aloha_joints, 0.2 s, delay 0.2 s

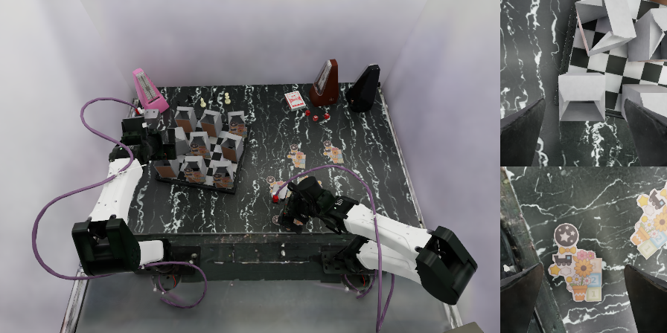R joints 46 60 25 -15 -15 -22, 157 -102 54, 25 62 -74, 95 -31 7, 88. L joints 6 75 58 -29 2 4, 346 332 162, 69 2 -72, 1 -100 -2, 86. Camera -157 -3 956, 48 3 -88, 0 -100 -3
[0.097, 1.306, 1.012, -0.511, 0.044, 0.072, 0.97, 0.797, 1.045, 0.434, -0.255, -0.270, -0.388, 0.99]

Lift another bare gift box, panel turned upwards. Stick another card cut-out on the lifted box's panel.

[0.110, 1.317, 1.010, -0.480, 0.060, 0.099, 0.97, 0.797, 1.045, 0.434, -0.255, -0.270, -0.388, 1.00]
